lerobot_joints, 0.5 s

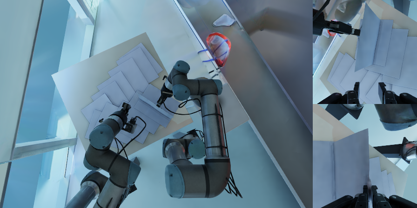R joints 61 -99 113 -72 -69 -60, 343 -210 240, -26 55 -79, -34 71 61, 9. L joints 33 -106 105 -113 -87 -94, 381 -40 394, 26 -31 -91, -55 73 -40, 37. Camera 244 -137 1286, 11 -6 -99, -49 -87 0
{"right_j1.pos": 61.2, "right_j2.pos": -98.6, "right_j3.pos": 113.1, "right_j4.pos": -72.1, "right_j5.pos": -69.3, "right_j6.pos": -60.4, "right_grip.pos": 10, "left_j1.pos": 32.6, "left_j2.pos": -105.7, "left_j3.pos": 104.8, "left_j4.pos": -112.8, "left_j5.pos": -86.7, "left_j6.pos": -94.1, "left_grip.pos": 42}

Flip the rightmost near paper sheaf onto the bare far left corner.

{"right_j1.pos": 74.5, "right_j2.pos": -86.4, "right_j3.pos": 95.5, "right_j4.pos": -60.1, "right_j5.pos": -66.1, "right_j6.pos": -63.1, "right_grip.pos": 0, "left_j1.pos": 31.6, "left_j2.pos": -100.7, "left_j3.pos": 108.9, "left_j4.pos": -122.9, "left_j5.pos": -86.7, "left_j6.pos": -96.8, "left_grip.pos": 42}
